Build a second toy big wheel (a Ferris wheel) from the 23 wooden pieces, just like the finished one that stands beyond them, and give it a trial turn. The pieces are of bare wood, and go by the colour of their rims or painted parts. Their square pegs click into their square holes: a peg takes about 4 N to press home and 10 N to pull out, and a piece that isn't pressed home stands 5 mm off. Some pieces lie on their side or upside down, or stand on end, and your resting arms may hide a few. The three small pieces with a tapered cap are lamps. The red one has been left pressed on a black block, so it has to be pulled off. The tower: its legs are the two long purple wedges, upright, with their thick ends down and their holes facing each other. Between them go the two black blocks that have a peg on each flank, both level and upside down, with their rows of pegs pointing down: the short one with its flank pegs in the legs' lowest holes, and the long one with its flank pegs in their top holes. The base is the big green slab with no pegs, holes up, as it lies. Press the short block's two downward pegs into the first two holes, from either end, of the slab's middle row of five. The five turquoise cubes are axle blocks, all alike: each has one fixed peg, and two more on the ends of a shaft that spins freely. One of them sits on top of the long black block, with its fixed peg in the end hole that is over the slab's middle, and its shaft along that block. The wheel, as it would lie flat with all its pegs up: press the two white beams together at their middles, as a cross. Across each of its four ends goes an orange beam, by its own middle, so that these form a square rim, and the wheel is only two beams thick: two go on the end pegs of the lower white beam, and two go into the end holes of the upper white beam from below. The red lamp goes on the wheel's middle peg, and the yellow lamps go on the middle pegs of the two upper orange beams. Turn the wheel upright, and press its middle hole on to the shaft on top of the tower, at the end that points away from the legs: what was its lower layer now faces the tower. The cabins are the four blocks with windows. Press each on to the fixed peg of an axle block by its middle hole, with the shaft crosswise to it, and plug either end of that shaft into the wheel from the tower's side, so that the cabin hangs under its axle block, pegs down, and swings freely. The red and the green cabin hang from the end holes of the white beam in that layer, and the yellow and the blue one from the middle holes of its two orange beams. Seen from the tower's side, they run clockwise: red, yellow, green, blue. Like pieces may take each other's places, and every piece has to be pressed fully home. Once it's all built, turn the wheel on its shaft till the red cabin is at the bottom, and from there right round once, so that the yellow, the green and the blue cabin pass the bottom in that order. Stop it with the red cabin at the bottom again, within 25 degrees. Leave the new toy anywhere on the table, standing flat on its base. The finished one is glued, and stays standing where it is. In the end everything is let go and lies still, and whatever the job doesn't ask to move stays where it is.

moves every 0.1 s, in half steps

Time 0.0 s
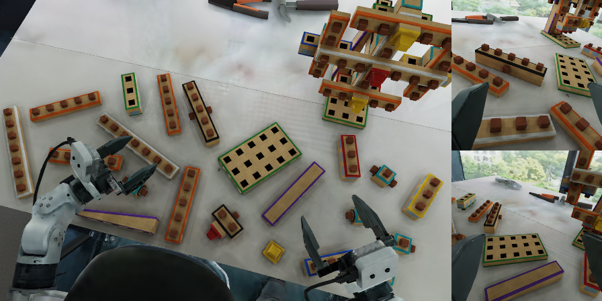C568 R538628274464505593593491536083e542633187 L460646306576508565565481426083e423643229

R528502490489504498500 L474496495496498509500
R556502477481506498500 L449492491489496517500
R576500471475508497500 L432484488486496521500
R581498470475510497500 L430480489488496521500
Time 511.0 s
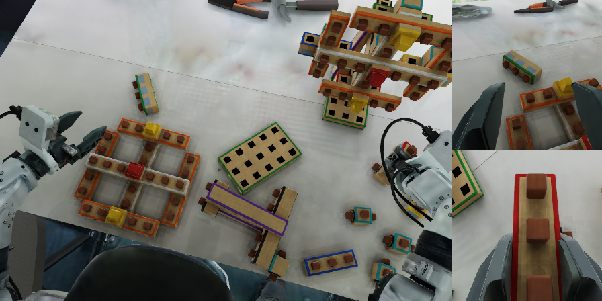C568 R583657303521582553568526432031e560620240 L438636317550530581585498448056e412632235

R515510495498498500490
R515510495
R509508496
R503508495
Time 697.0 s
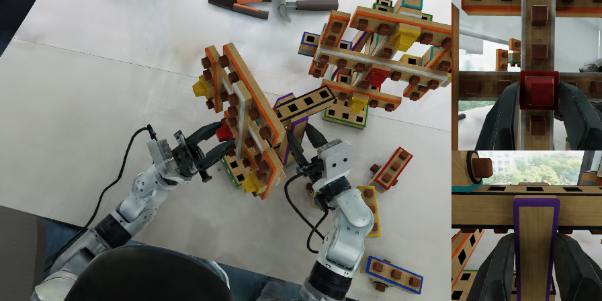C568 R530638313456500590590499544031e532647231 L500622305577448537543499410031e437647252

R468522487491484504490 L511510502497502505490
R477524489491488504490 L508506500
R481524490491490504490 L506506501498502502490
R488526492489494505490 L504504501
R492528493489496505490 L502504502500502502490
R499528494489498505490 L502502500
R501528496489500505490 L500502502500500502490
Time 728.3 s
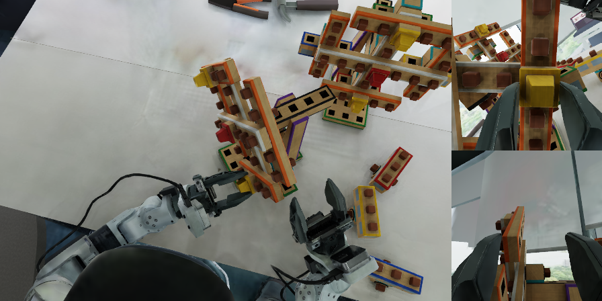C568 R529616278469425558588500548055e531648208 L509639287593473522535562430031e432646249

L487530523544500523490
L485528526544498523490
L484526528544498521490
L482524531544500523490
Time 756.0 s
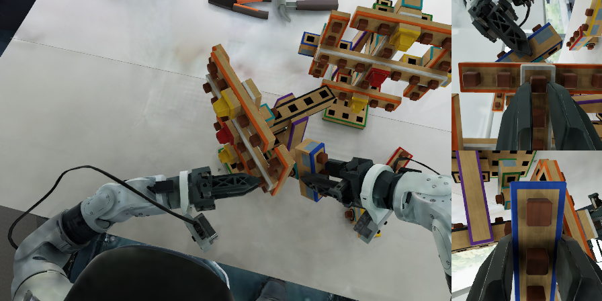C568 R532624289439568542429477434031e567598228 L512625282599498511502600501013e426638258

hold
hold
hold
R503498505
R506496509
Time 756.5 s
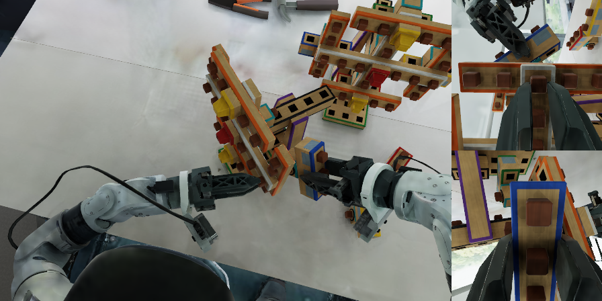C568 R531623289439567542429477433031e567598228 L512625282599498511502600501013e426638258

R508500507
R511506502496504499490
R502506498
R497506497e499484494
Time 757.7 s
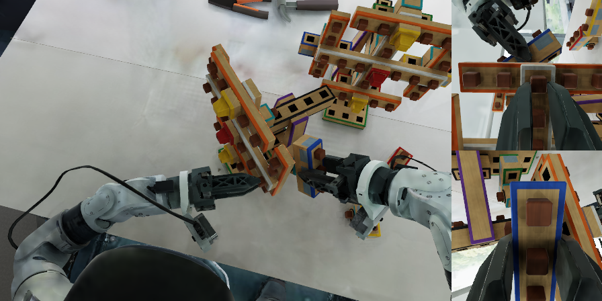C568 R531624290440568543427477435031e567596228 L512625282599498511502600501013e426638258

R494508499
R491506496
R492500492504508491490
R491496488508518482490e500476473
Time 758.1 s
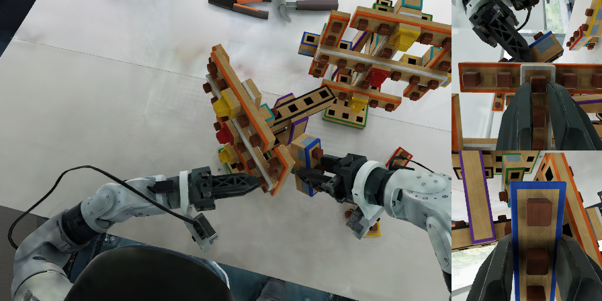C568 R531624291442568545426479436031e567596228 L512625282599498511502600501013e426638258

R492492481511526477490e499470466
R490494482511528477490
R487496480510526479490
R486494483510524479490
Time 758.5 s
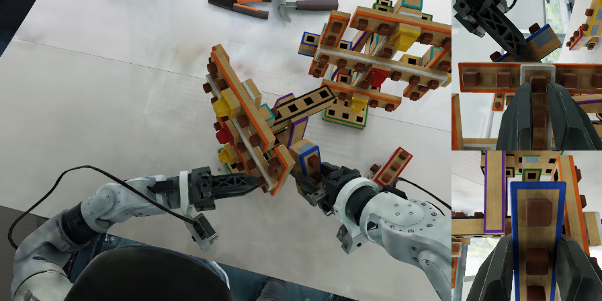C568 R530622288465572560413500451031e567591223 L512625282599498511502600501013e426638258

R489496486506516489490
R490502490501506496490
R492504492
R492504493
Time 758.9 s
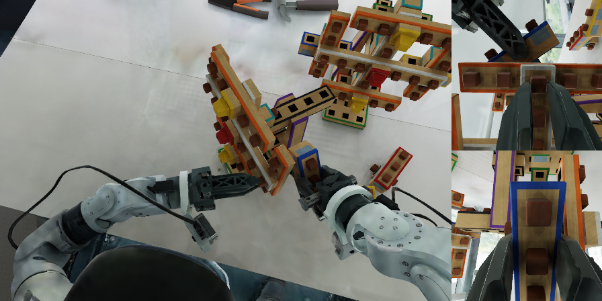C568 R530621287473572564410506456031e566590222 L512625282599498511502600501013e426638258

R493504495
R491504496
R491504496
R493504495
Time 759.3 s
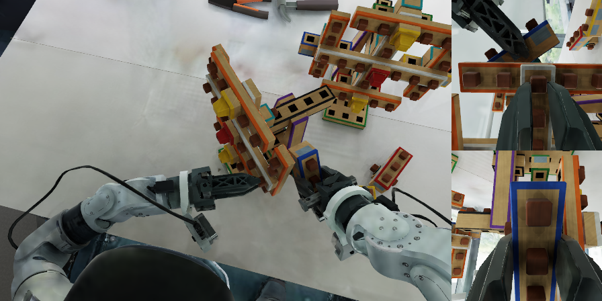C568 R530622287473572564410506456031e566590222 L512625282599498511502600501013e426638258

R493502497
R493502497
R493502497
R504502501
R512500508
R516500509500500500490
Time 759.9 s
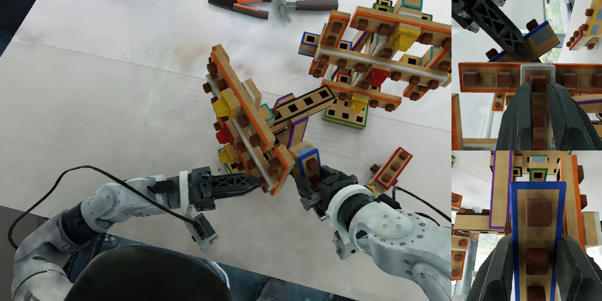C568 R530622287470572563411503455031e566590221 L512625282599498511502600501013e426638258

R516500507
R520498508
R525498511503504495490
R530498514503506493490
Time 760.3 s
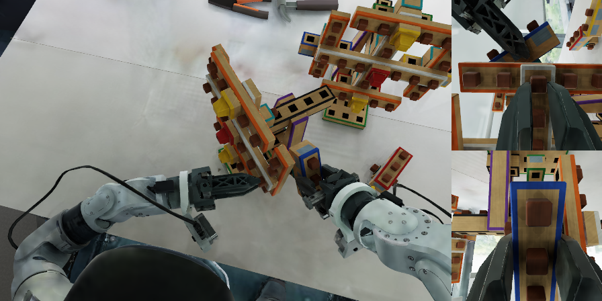C568 R530622287468572562412501453031e566590222 L512625282599498511502600501013e426638258

R534498515505506493490
R534498515504508491490
R531496512504508491490
R525494511504508491490
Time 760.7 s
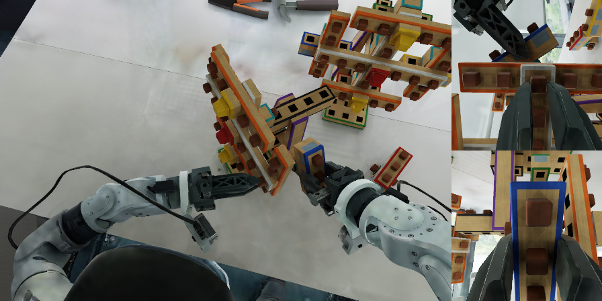C568 R532622288468572562412501453031e567590222 L512625282599498511502600501013e426638258

R522498507502508491490
R522496507505508493490
R522498505503508493490
R520498506503506493490
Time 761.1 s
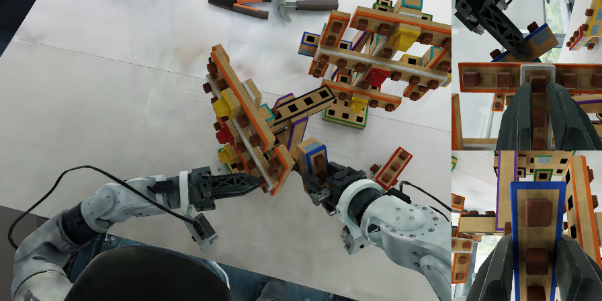C568 R533622289469572563411502454031e567590222 L512625282599498511502600501013e426638258

R514496507503504493490
R511498504
R507500503
R504500501
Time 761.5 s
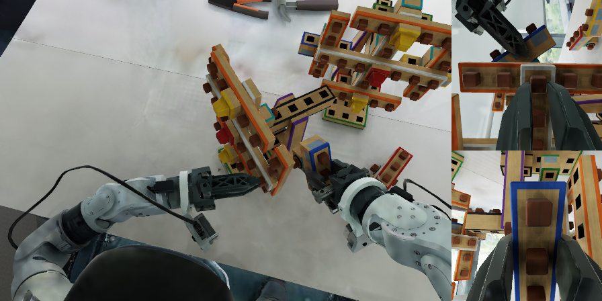C568 R534622289472572564411505455031e567590222 L512625282599498511502600501013e426638258

hold
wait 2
R500502500e500502498
R500504500499504504490e502508502
R500510498496506509490e503518503
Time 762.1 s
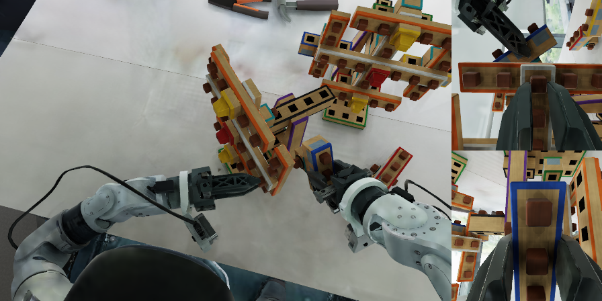C568 R535623289473572564410504457031e567591222 L512625282599498511502600501013e426638258

R497512497493510514490e506528507
R497508495494512518490e506534507
R502510491492516520490e506540501
R508508488493518522490e505544495
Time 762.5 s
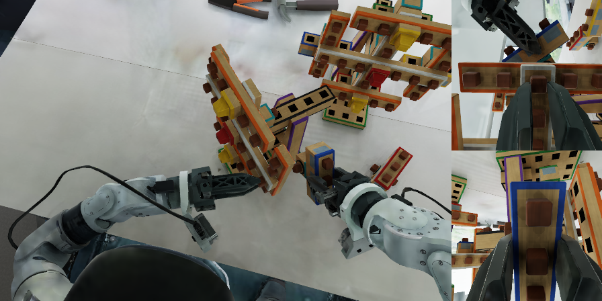C568 R537627288471573562406492466031e568598222 L512625282599498511502600501013e426638258

R512506487495518522490e504544491
R517504484494518520490e503542485
R519502484496516517490e500536484
R515500484497514515490e498528484
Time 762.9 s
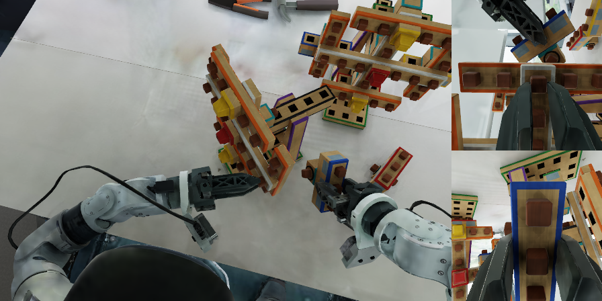C568 R540629286471573562404481478031e568605220 L512625282599498511502600501013e426638258

R508498488500508510490e499518488
R499494494e499508494
R495494497
R493498497
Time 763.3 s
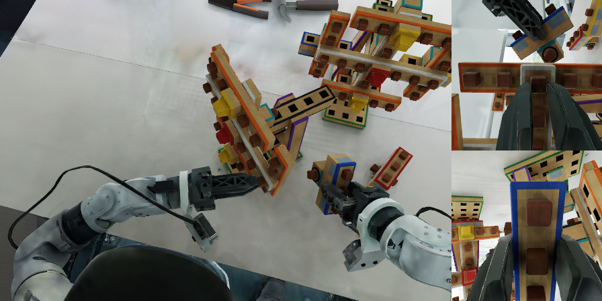C568 R542629284472572563404478482031e568607219 L512625282599498511502600501013e426638258

R493500495
R491502496
R491500496
R491500498
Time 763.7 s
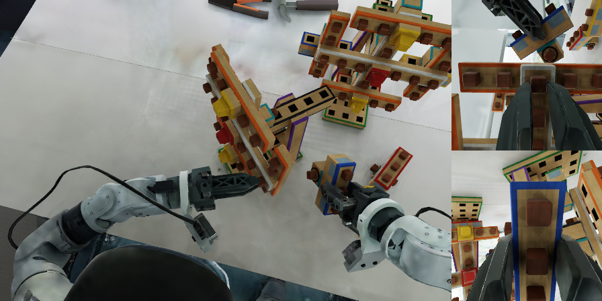C568 R542629284471572563404477482031e568607218 L512625282599498511502600501013e426638258

R496500499
hold
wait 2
R495500497
R489500494
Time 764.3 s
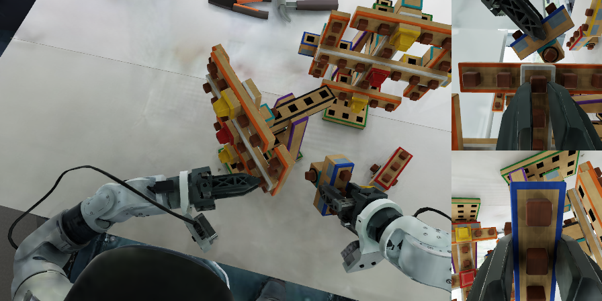C568 R541629284470572563405476482031e568607218 L512625282599498511502600501013e426638258

R486500493
R486498493
R489498494
R493498495
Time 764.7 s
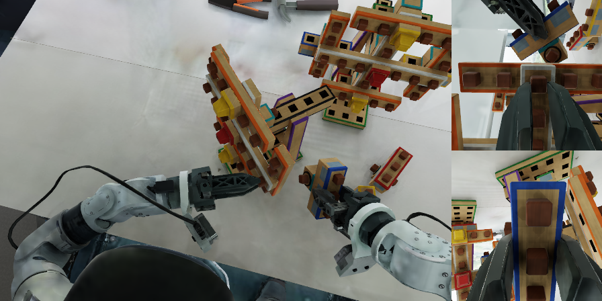C568 R539629283470572563405476482031e568607217 L512625282599498511502600501013e426638258

hold
hold
hold
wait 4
R498494502495506513490
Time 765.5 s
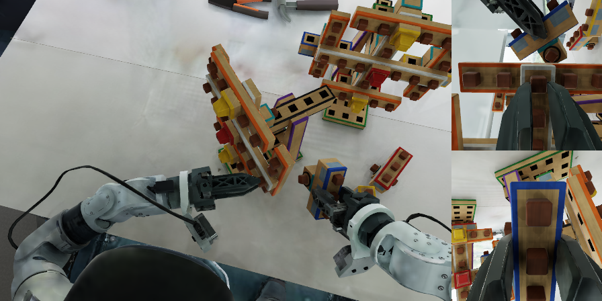C568 R538629282470572563405476482031e568606217 L512625282599498511502600501013e426638258

R497488503490514527490
R497484505483518536490
R497482507482520541490
R499482506483520543490
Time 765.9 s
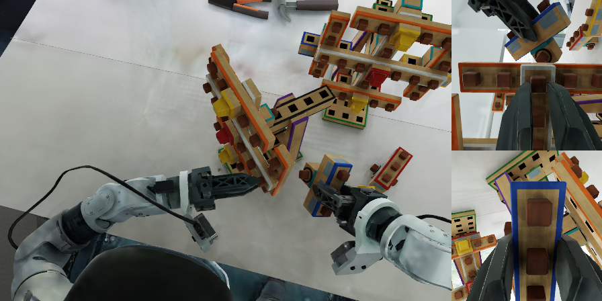C568 R538626283463571560410457494031e568603216 L512625282599498511502600501013e426638258

R497480505483522543490
R497480505485522542490
R497480505485522542490
R497478507485520542490
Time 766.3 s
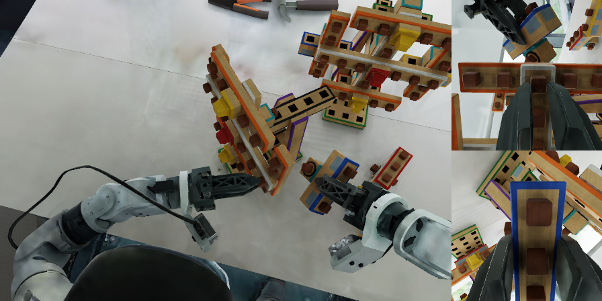C568 R538624283454566559423437511031e568600215 L512625282599498511502600501013e426638258

R497476507485520542490
R497478507483520543490
R497478507483522543490
R499476506484522540490
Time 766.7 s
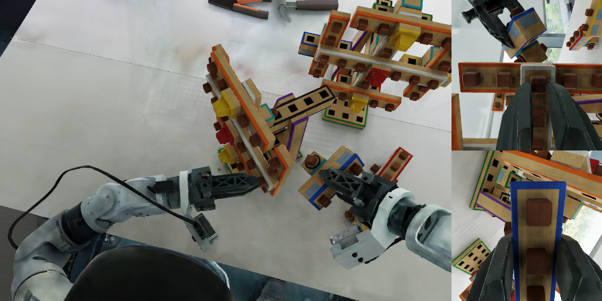C568 R538621284446561558442423527031e568597215 L512625282599498511502600501013e426638258

R499476506485522542490
R498474509485520542490
R498472509487520542490
R499474506485522542490
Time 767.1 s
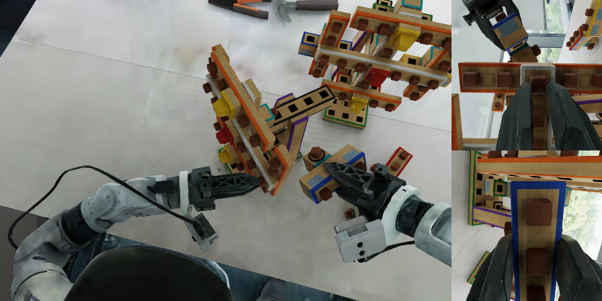C568 R538618285441554560466416543031e567595214 L512625282599498511502600501013e426638258

R499472506487522542490
R494464510489520541490
R494464510491518541490
R496470509487518542490
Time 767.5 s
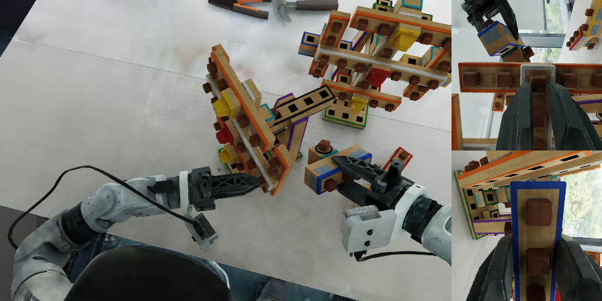C568 R538615286438546563493416554031e567594212 L512625282599498511502600501013e426638258

R495476507485518542490
R495482507484516540490
R495486507482516541490
R498492509482514541490
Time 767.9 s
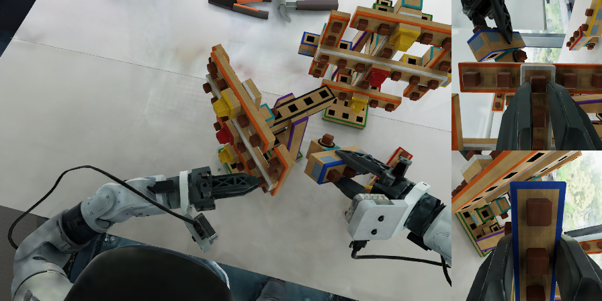C568 R538613287435538566519424562031e567594211 L512625282599498511502600501013e426638258

R499502506479512542490
R499508506476510540490
R499512506475510543490
R499518506474510541490
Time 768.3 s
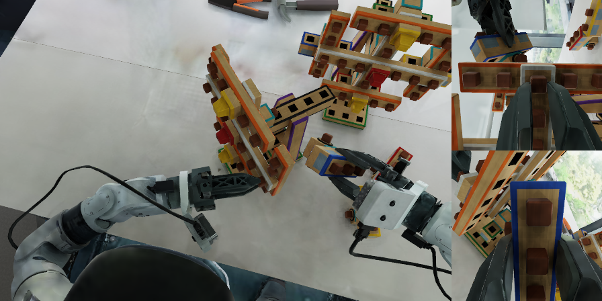C568 R537615288431531565539441570031e567596212 L512625282599498511502600501013e426638258

R499518504474510541490
R499516504474510541490
R499512504474510541490
R497512507476510540490
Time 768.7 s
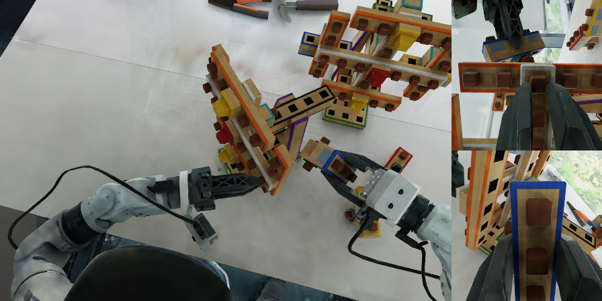C568 R537618289429525565556464575031e568600213 L512625282599498511502600501013e426638258

R497512507476510540490
R497512507476508540490
R497510507476508540490
R499510506476508540490
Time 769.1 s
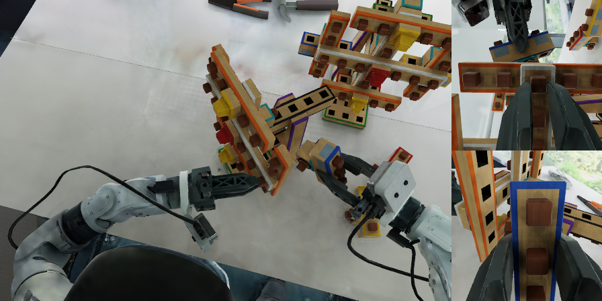C568 R536621289427518566565491575031e568603214 L512625282599498511502600501013e426638258

R499512506476510540490
R500510508478510540490
R500510508478510540490
R495506505486508528490
